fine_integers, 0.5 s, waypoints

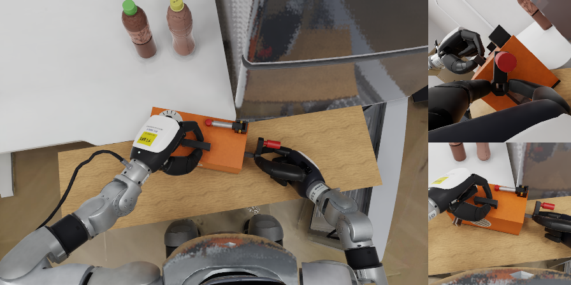R 251 -95 86, 41 91 8, 64 -23 -73, 22, tips -19 102 187, -18 139 194, -18 100 111, -38 101 108, -57 106 101. L 275 47 133, 0 -78 -63, 97 -16 19, 15, tips 10 105 187, 12 137 192, 12 102 112, 31 108 109, 50 113 101. Camera 117 22 891, 21 -1 -98, -5 -100 0
25125,-9542,8576,-15474,-2495,-9345,2237,-1869,10246,18691,-1849,13863,19430,-1821,10040,11059,-3759,10123,10753,-5672,10566,10119,27481,4661,13309,18603,14365,-6869,1531,974,10536,18708,1153,13682,19231,1237,10230,11240,3142,10798,10927,4951,11328,10128

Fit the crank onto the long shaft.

25038,-8913,8261,-15528,-2539,-9204,0,-1872,10206,18712,-1846,13832,19415,-1827,10032,11085,-3756,10126,10742,-5679,10559,10143,27288,4866,12895,18660,14579,-6950,0,975,10528,18714,1153,13669,19226,1233,10233,11230,3139,10800,10920,4948,11329,10122
